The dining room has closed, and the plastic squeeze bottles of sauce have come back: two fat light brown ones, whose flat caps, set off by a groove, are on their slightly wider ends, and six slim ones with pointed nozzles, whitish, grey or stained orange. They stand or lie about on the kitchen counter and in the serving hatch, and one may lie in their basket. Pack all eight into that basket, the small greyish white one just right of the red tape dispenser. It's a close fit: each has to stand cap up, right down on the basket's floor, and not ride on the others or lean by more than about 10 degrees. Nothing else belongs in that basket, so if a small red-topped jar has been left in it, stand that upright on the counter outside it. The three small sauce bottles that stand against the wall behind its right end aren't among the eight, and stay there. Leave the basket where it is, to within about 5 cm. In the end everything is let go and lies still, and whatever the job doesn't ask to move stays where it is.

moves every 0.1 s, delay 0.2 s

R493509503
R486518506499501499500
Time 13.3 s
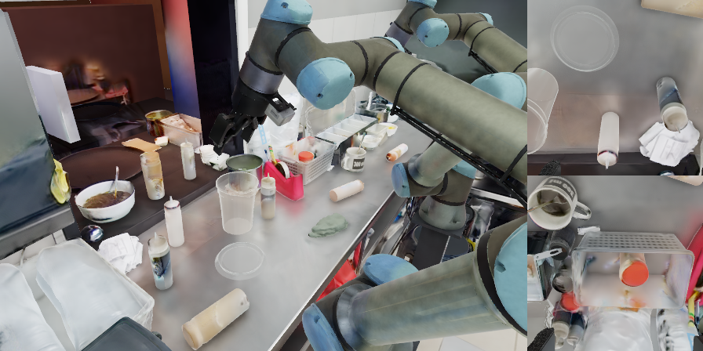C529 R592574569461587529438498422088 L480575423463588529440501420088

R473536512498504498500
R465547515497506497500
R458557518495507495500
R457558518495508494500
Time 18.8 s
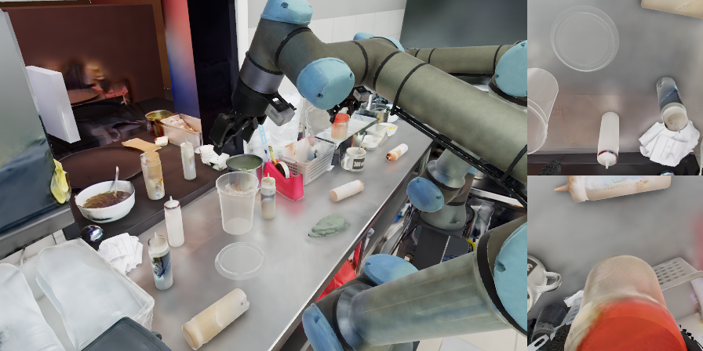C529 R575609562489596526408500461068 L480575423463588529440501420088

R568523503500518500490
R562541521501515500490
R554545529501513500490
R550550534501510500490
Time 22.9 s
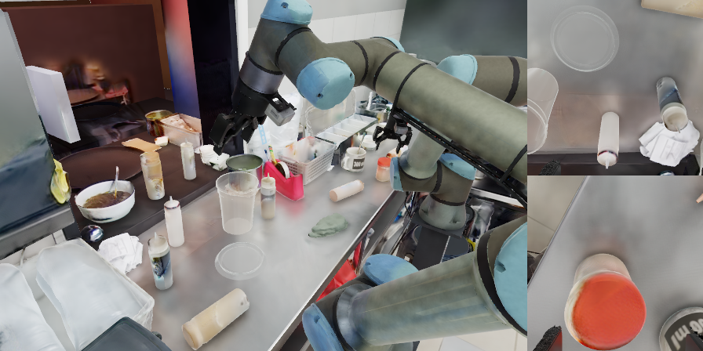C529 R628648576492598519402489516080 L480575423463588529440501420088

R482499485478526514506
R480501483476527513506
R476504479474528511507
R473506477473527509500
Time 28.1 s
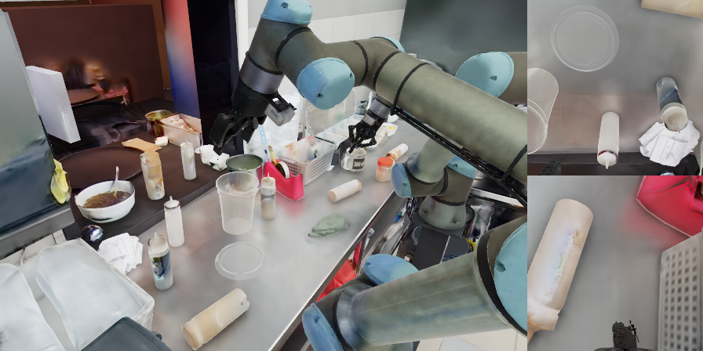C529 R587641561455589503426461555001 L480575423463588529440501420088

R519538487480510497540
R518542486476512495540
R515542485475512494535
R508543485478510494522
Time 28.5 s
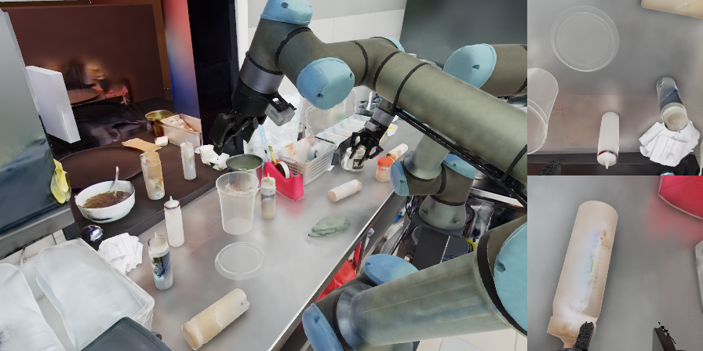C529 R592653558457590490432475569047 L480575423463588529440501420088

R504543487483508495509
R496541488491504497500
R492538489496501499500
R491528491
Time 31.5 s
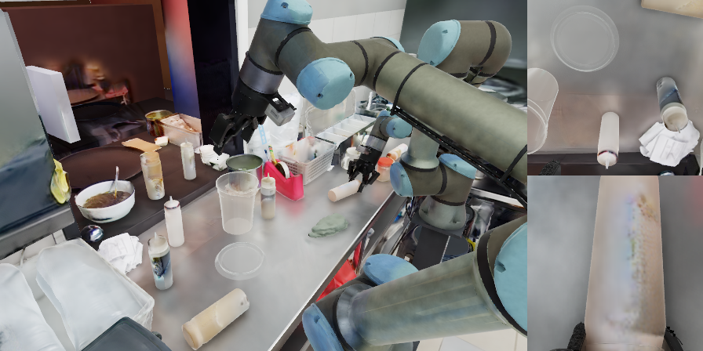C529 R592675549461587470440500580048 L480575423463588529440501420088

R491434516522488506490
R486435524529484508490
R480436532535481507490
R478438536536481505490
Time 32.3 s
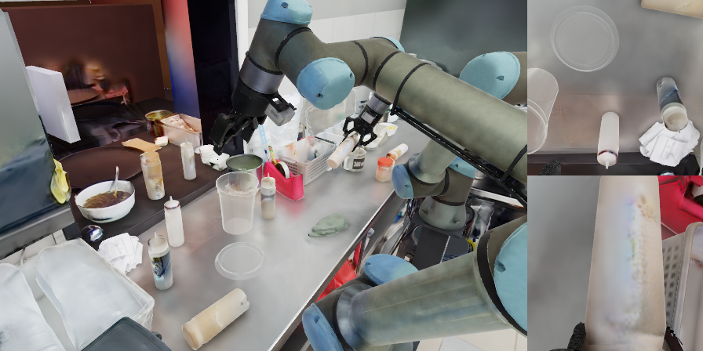C529 R583635566455588513421453539048 L480575423463588529440501420088

R478458538536484492490
R478461538536484490490
R477468540536486487490
R476471542536486486490
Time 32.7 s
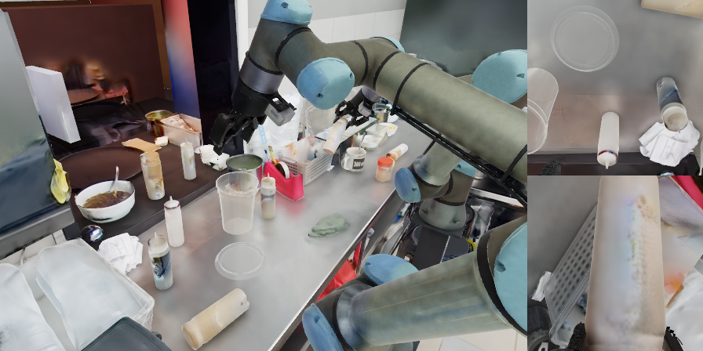C529 R575618580455579542413451498048 L480575423463588529440501420088

R472479547535489483490
R469484551535490482490
R466495554527493484490
R467501555520495488490
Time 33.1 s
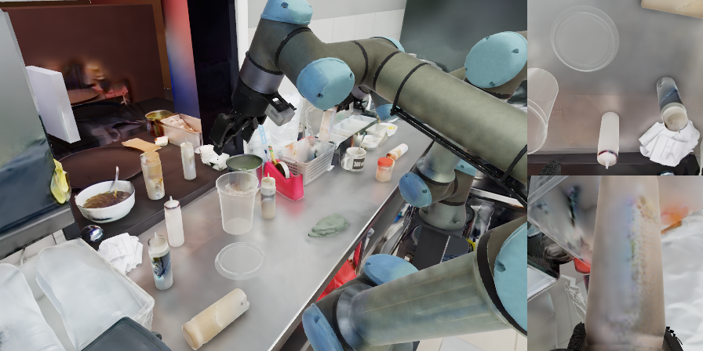C529 R566608596460562568409478466048 L480575423463588529440501420088

R474504544510498494490
R481504532504499497490
R491502514
R496501506
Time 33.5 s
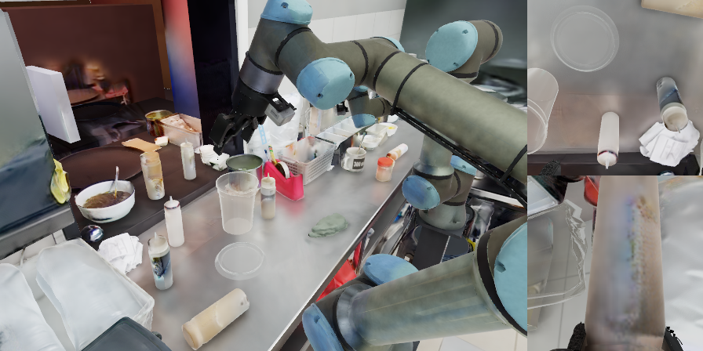C529 R555608614463550579409500458048 L480575423463588529440501420088

hold
hold
R500511503
R501523506
R501536506501500501490
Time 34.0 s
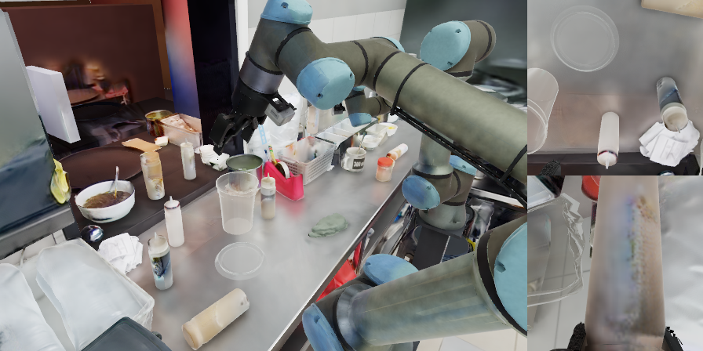C529 R554609617463550578409500458048 L480575423463588529440501420088

R500539503
R500542501
R500542501
R500542500
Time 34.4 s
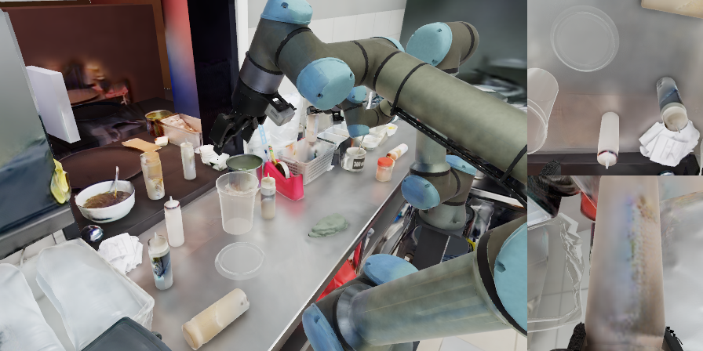C529 R554621618463549579409500458048 L480575423463588529440501420088

R499542500
R499541499
R499542499
R500533500
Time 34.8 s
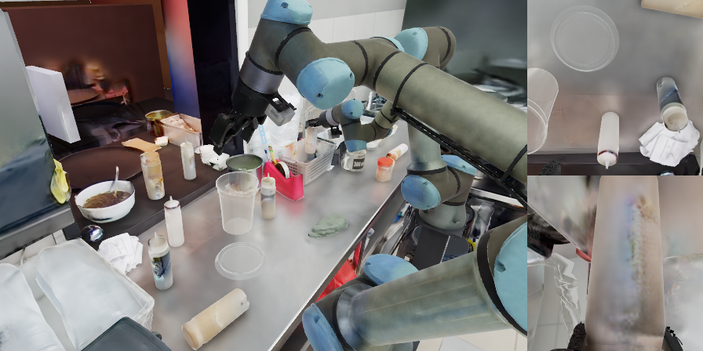C529 R554638619463549579409500458048 L480575423463588529440501420088

R500526500
R500512500
R500506500
hold
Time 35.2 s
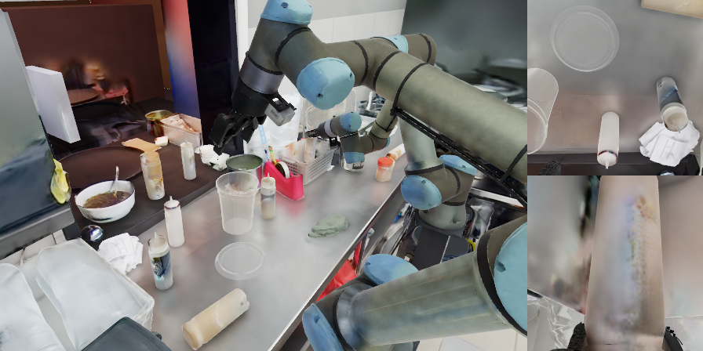C529 R554648618463549579409500458048 L480575423463588529440501420088

hold
R500500500500500500514
R500500500500500500512
R500500500500500500512
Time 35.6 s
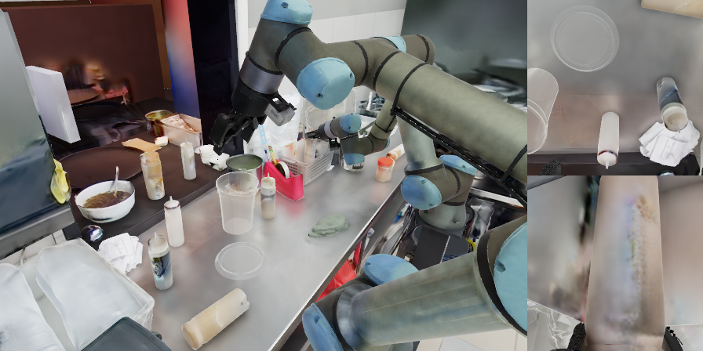C529 R554648618463549579409500458048 L480575423463588529440501420088

R500500500500500500508
R500489500
R500477500
R503460500501500498500
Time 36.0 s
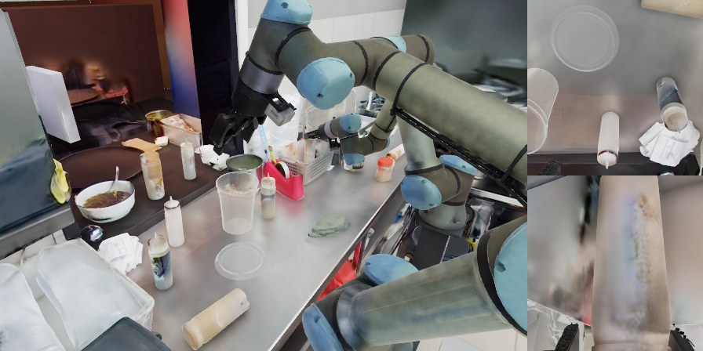C529 R554648618463549579409500458060 L480575423463588529440501420088

R506453500501499496500
R528450499503495483500
R547454498504492471500
R567464496505489463507
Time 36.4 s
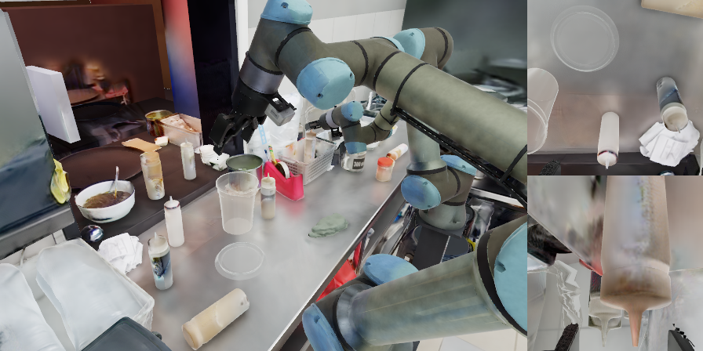C529 R556634618464550579410504457060 L480575423463588529440501420088

R572473496504488463506
R574483496502486463510
R570486496501486462500
R565491495499484461507
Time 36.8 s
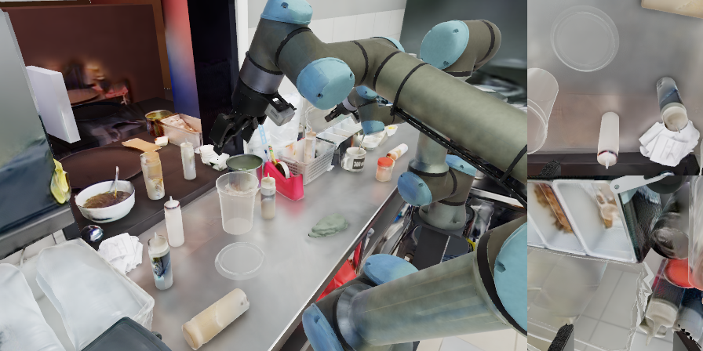C529 R579622617478559577428543446066 L480575423463588529440501420088

R562492495497484461500
R558498496495482461507
R556502497494482462500
R553509497492481462507
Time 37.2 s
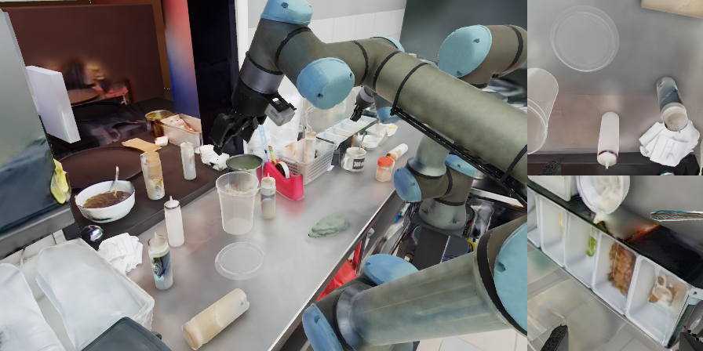C529 R605618615497569572475569433073 L480575423463588529440501420088

R551515496490481463500
R549524496488480464507
R548531496487479465500
R546544496485479466507
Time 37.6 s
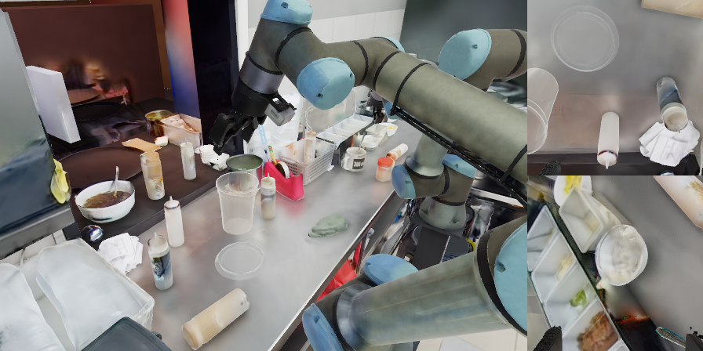C529 R622622614512574566519564425080 L480575423463588529440501420088

R545554496484479468500
R541561497486483474500
R538561497488487480500
R528548498493493489500
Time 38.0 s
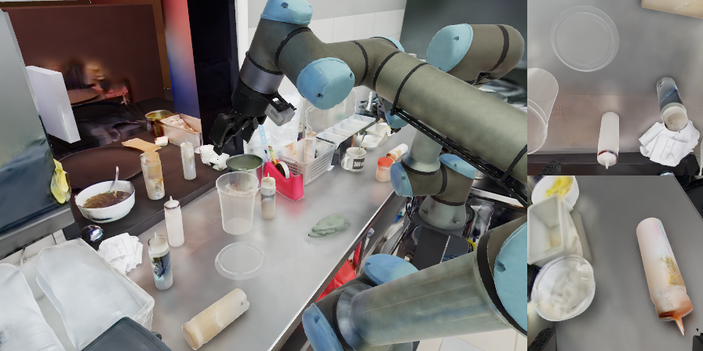C529 R639638613528577557560532427087 L480575423463588529440501420088

R521536498496497495500
R509517499
R504508499
hold
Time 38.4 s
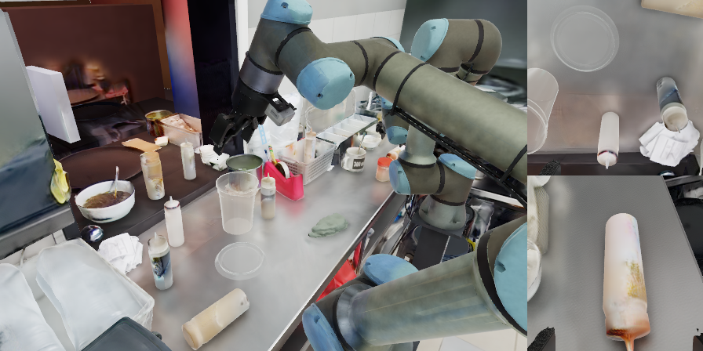C529 R649654612534578553570517430087 L480575423463588529440501420088

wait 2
R502510504500499500500
R505520508500498501500
R509534515499497501492
R511540518499496501492
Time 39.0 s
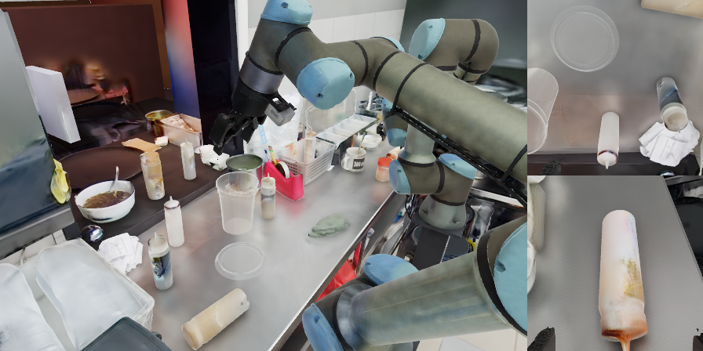C529 R649657613533578553570517431087 L480575423463588529440501420088

R512542520499497501489
R511539520
R509530516
R506523512
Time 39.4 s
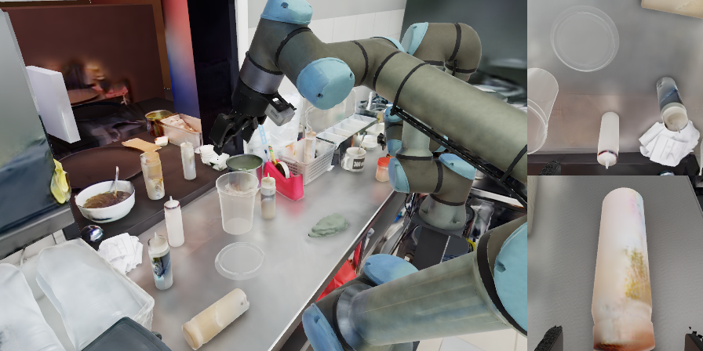C529 R654673620530579554573518434076 L480575423463588529440501420088

R503510506
R501504503
hold
hold
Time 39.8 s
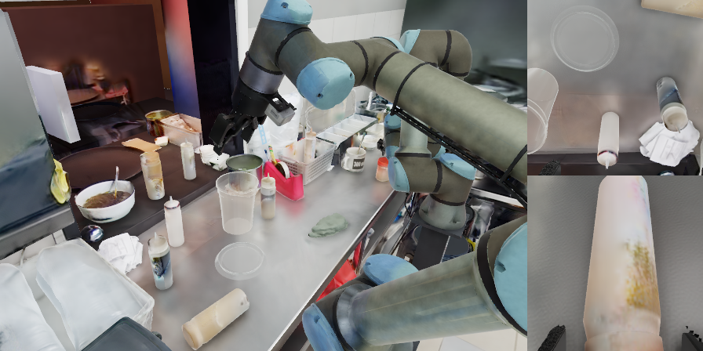C529 R655678623530579554573518434076 L480575423463588529440501420088

hold
R500500500500500500460
R500500500500500500460
R500500500500500500460
R500500500500500500460
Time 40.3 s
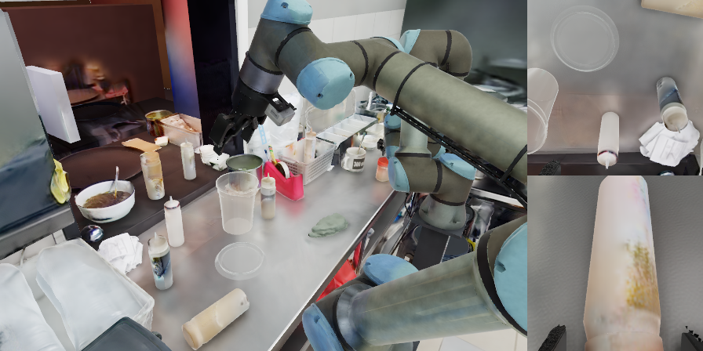C529 R655678623530579554573518434058 L480575423463588529440501420088

R500500500500500500460
R500500500500500500460
R500500500500500500460
hold
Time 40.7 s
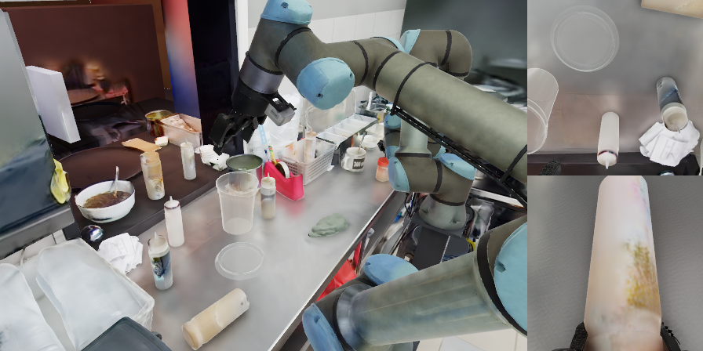C529 R655678623530579554573518434046 L480575423463588529440501420088

R500490500
R500480500
R500469501
R500467500
R493456499504506505490
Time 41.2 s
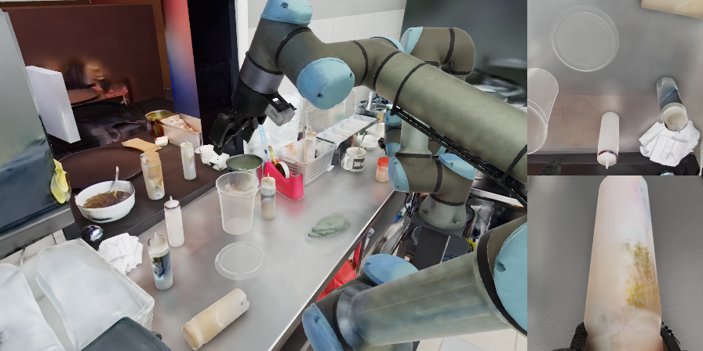C529 R655674623530579553573517434046 L480575423463588529440501420088

R487448498507512511490
R472439496511519518490
R463437494512521521490
R453438492513522522490
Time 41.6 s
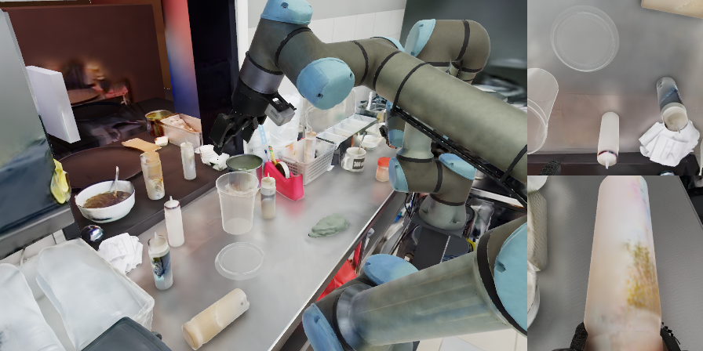C529 R652658622528579555564527428046 L480575423463588529440501420088

R452440492513522522490
R451445491513524525490
R452448491513526528490
R454451492513526531490
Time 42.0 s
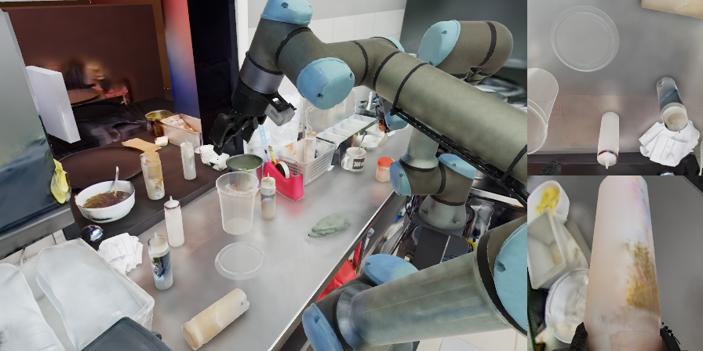C529 R634633619522576561525556421046 L480575423463588529440501420088

R455452492512526531490
R455454492511526532490
R454456492510526532490
R453461492510525532490
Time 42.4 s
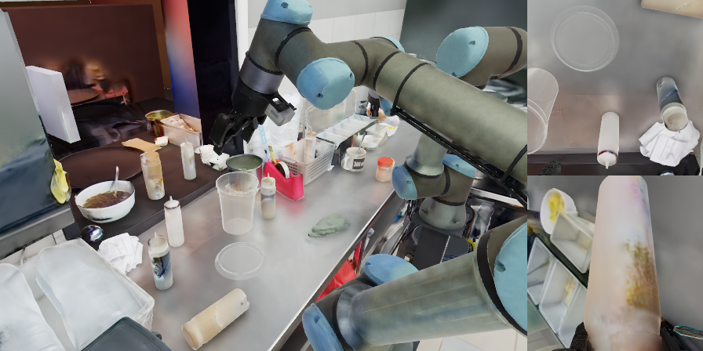C529 R617615616514573567474568431046 L480575423463588529440501420088

R451464491509525533490
R447470490508524534490
R444473490507524534490
R437481488506523534490
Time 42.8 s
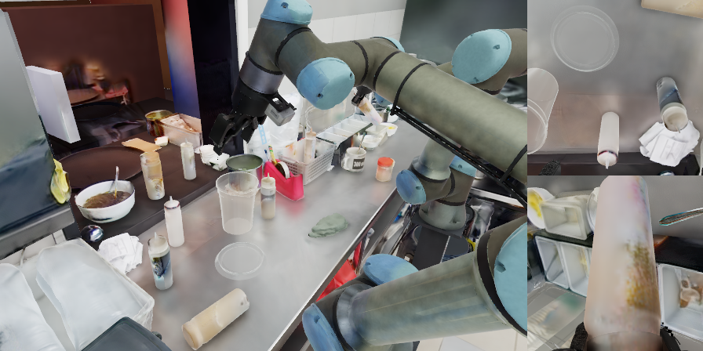C529 R601603614507569572434557452046 L480575423463588529440501420088

R432484487506523534490
R427493486505520531490
R425498486504517528490
R431503487502511520490
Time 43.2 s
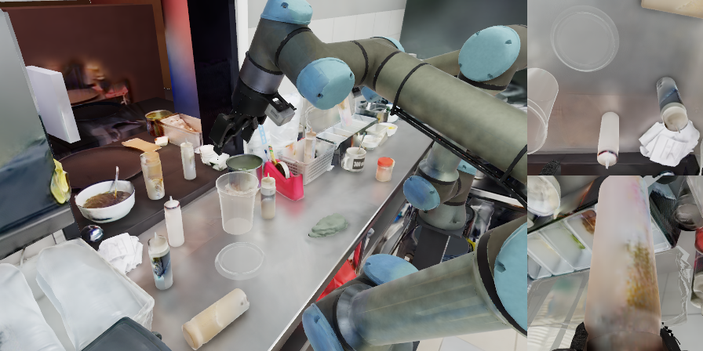C529 R578596610500565576405524480046 L480575423463588529440501420088

R439504489501508514490
R456503492500504506490
R467503494
R484501497
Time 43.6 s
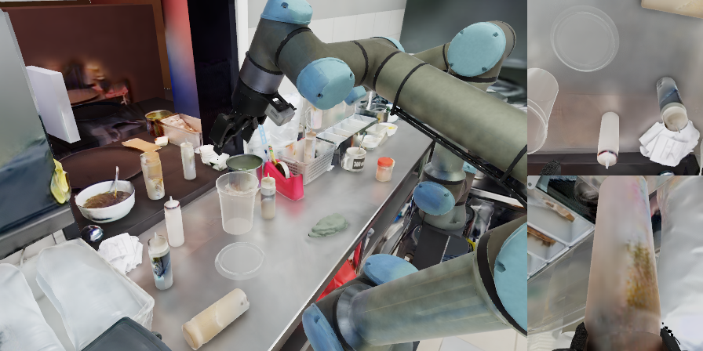C529 R554597605496562578400501494046 L480575423463588529440501420088

R493501499
hold
hold
R500510501501500500490
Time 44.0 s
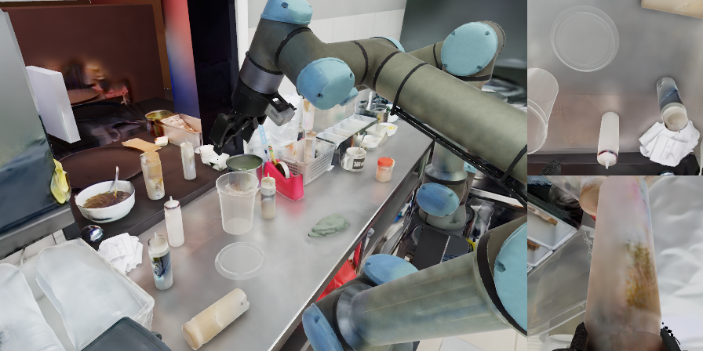C529 R547597604496562578400500495046 L480575423463588529440501420088

R500520503
R500532503502500500490
R500536502503500500490
R500539501
R500538500
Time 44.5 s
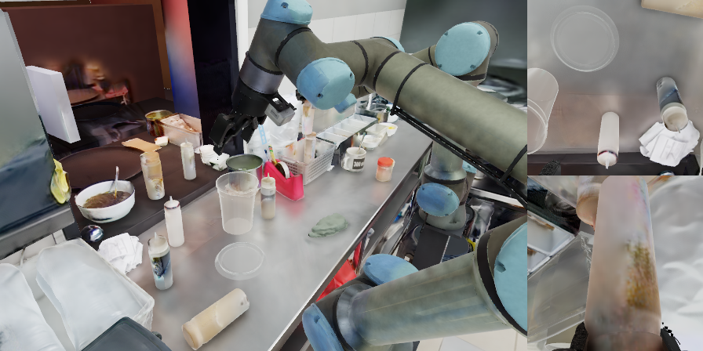C529 R547606605496560580400499495046 L480575423463588529440501420088

R500538500
R500538500
R500538501
R501538502
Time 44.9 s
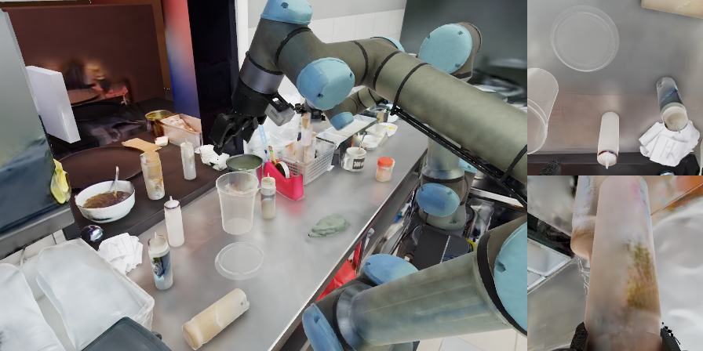C529 R547619605496559581400500495046 L480575423463588529440501420088

R501538502
R501538502
R500537502
R501537502
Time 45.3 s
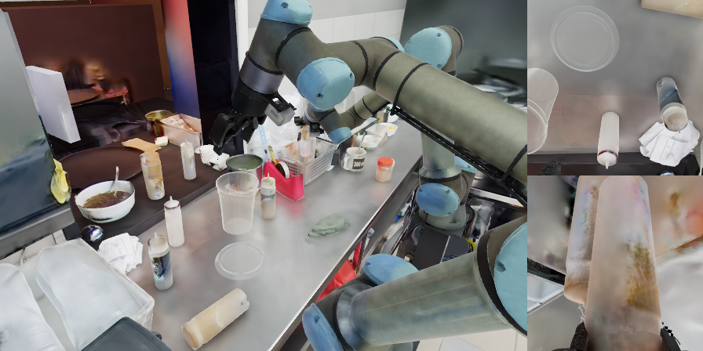C529 R547634606496559581400500495046 L480575423463588529440501420088

R501530501
R501523500
R500511500
R500505500
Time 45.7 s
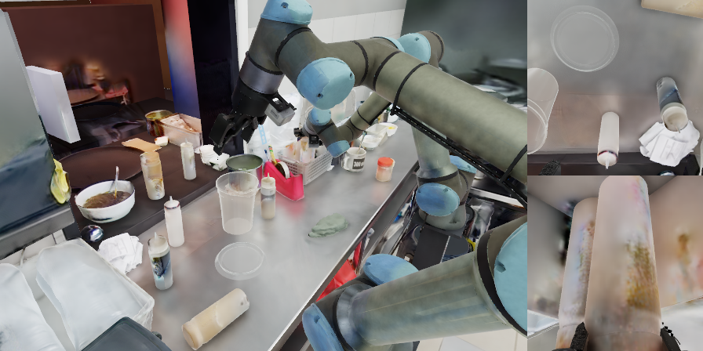C529 R547644607496559581400500495046 L480575423463588529440501420088

hold
hold
R500501499500500499514 L497510494501497498500
R500501499500500500512 L494521487502495496500
